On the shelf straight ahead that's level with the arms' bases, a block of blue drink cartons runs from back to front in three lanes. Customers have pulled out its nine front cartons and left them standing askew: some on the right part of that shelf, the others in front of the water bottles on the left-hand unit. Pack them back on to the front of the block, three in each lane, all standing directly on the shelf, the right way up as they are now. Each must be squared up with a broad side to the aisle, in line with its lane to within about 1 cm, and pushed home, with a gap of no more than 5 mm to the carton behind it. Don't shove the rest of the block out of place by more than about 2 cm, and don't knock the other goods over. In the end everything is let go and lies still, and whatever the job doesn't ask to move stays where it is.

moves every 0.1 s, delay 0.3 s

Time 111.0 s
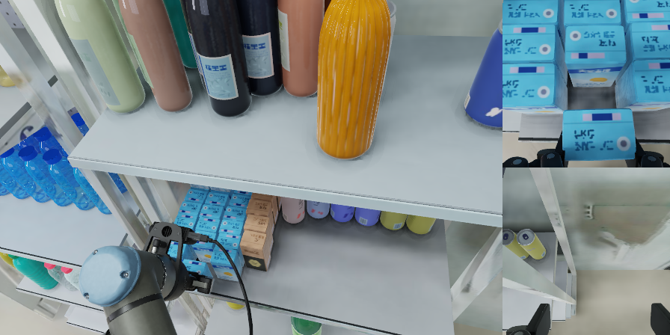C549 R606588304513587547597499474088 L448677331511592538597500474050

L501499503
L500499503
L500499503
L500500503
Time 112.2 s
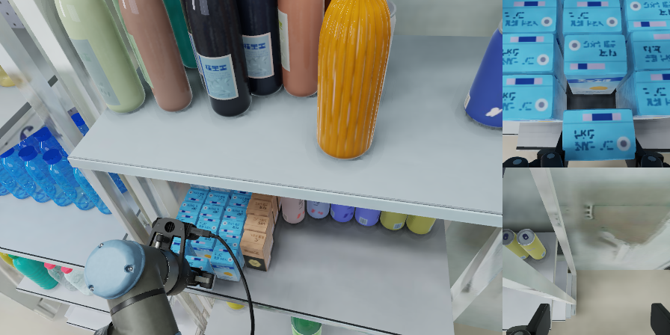C549 R606588304513587547597499474088 L448677333511592538597500474050

hold
L500500501501501500517
L500500500501501500517
L500500500500500500517
L500500499500500500510
hold
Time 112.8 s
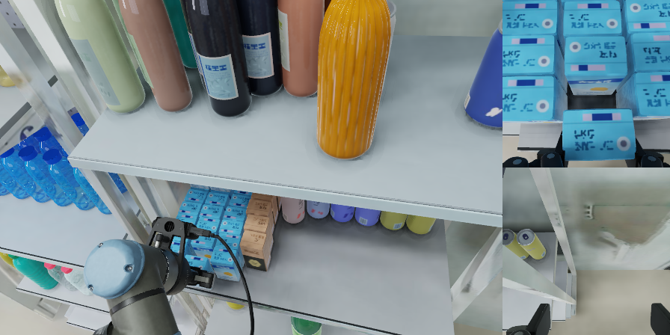C549 R606588304513587547597499474088 L448677333511592539596500474053

hold
hold
hold
L498510493496499500500
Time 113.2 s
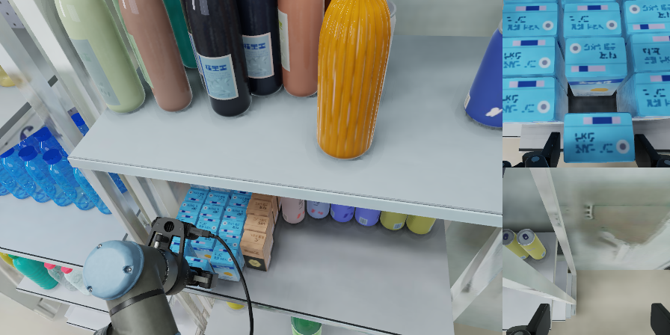C549 R606588304513587547597499474088 L448676333511591539596500473066

L495525480490498502500
L493531474487498504500
L496521482491499503500
L499506494497500501500
hold
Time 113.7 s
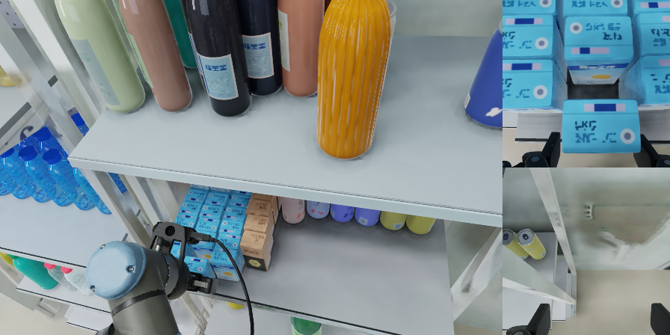C549 R606588304513587547597499474088 L447681329509594533597500475066

hold
hold
hold
L500501500500500500460
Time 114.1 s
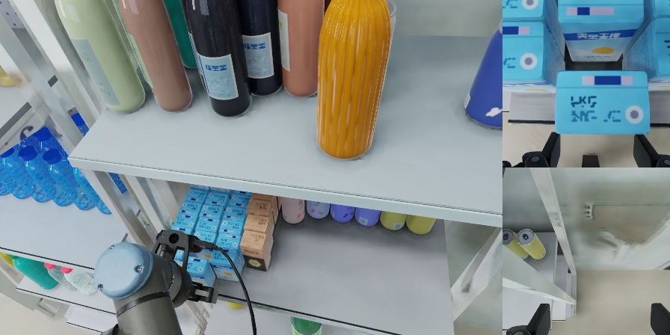C549 R606588304513587547597499474088 L446685326507596528597500475066

L500501500500500500460
L500500502500500500460
L500500503500500500474
L501499506500500500490
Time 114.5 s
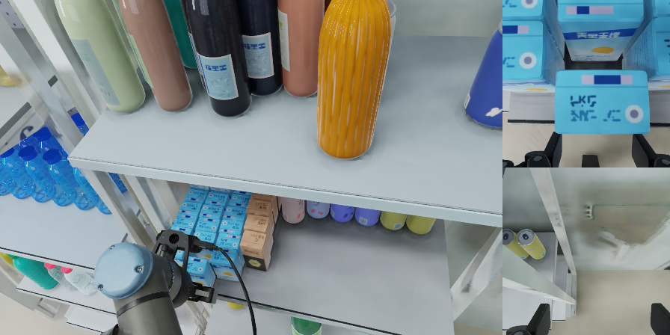C549 R606588304513587547597499474088 L446685326507596528597500475055

L502499508
L502499509
L502500508
L501500507
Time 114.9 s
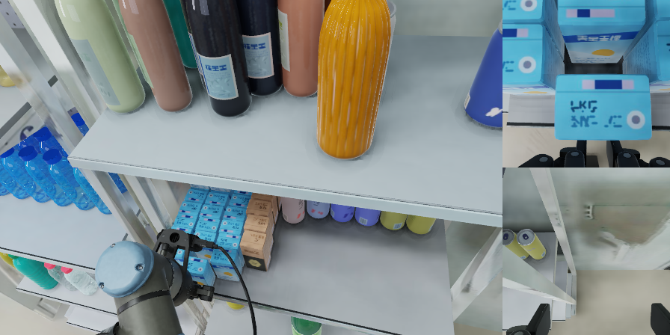C549 R606588304513587547597499474088 L447685327508596528597500475020

L501499506
L501499506
L501499506
L501499506
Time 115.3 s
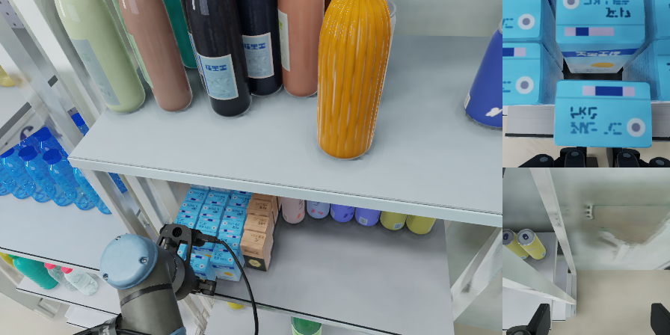C549 R606588304513587547597499474088 L447685330508596528597499475020

L501499505
L501499504
L501499504
L500499504
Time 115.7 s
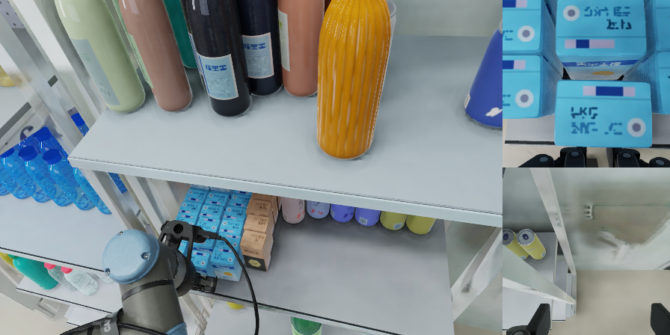C549 R606588304513587547597499474088 L448685331508596528597499475020

L500499504
L500500504
L501499504
L501499504
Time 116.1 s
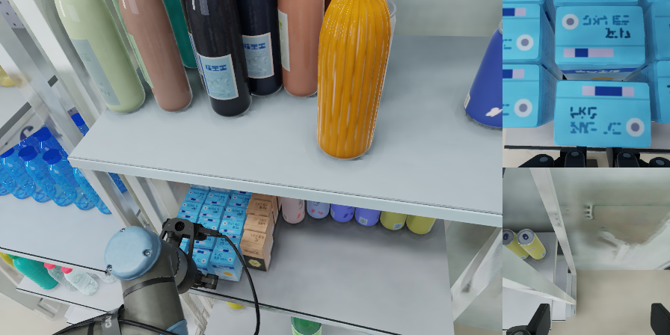C549 R606588304513587547597499474088 L448685332508596528597499475020

L501499504
L500500503
L500499504
L500499504
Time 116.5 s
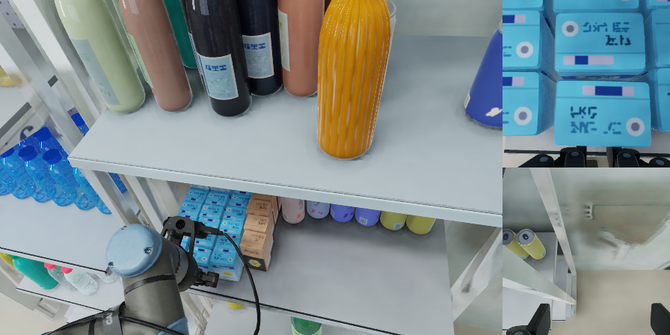C549 R606588304513587547597499474088 L448685334508596528597499475020

L501499504
L500500502
hold
hold
